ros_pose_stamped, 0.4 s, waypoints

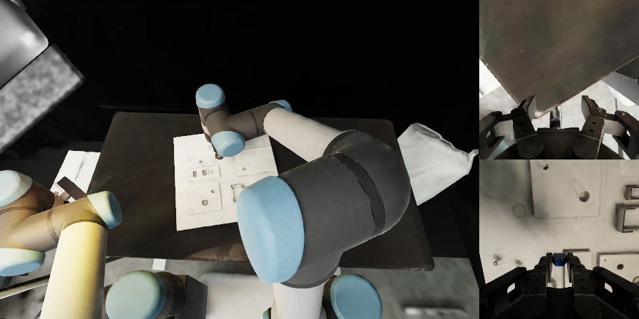R 465 94 90, -1 0 -100, -99 -14 1, 19. L 180 469 143, 0 0 -100, -58 -81 0, 58. Camera -16 2 894, 49 2 -87, 2 -100 -2
right_pose: {position: {x: 0.4652, y: 0.0936, z: 0.0901}, orientation: {x: 0.755, y: -0.655, z: -0.001, w: 0.004}}
right_gripper: {position: 0.0190}
left_pose: {position: {x: 0.1799, y: 0.4689, z: 0.1429}, orientation: {x: 0.952, y: -0.305, z: 0.001, w: 0.001}}
left_gripper: {position: 0.0579}

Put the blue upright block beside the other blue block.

right_pose: {position: {x: 0.4361, y: -0.1044, z: 0.0921}, orientation: {x: 0.733, y: -0.680, z: 0.002, w: 0.001}}
right_gripper: {position: 0.0004}
left_pose: {position: {x: 0.1799, y: 0.4690, z: 0.1429}, orientation: {x: 0.952, y: -0.305, z: 0.000, w: 0.002}}
left_gripper: {position: 0.0576}
